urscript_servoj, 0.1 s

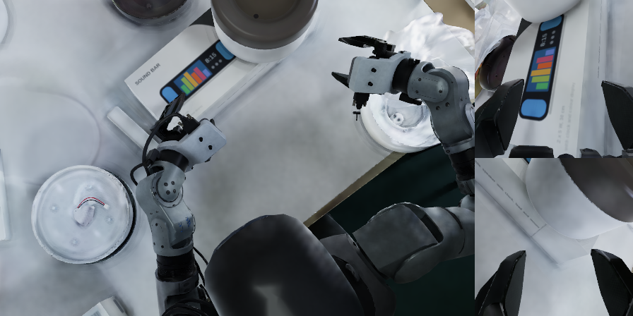R joints 14 -48 -35 -19 10 6 54, 252 -289 177, 77 33 -54, 61 -61 50, 49. L joints -34 7 -22 -11 38 25 -53, 324 -50 130, 52 -71 -48, -81 -23 -54, 64. Camera 109 17 987, 13 -9 -99, -57 -82 0
servoj([0.2393, -0.8368, -0.6022, -0.3238, 0.1777, 0.1098, 0.9360]) # right
rq_move(101) # right
servoj([-0.5867, 0.1231, -0.3809, -0.1878, 0.6649, 0.4287, -0.9268]) # left
rq_move(55) # left

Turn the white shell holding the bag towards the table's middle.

servoj([0.4172, -0.7237, -0.6325, -0.5522, 0.0929, 0.1444, 0.8479]) # right
rq_move(109) # right
servoj([-0.4087, 0.1954, -0.3172, -0.2528, 0.5753, 0.2240, -0.8368]) # left
rq_move(60) # left
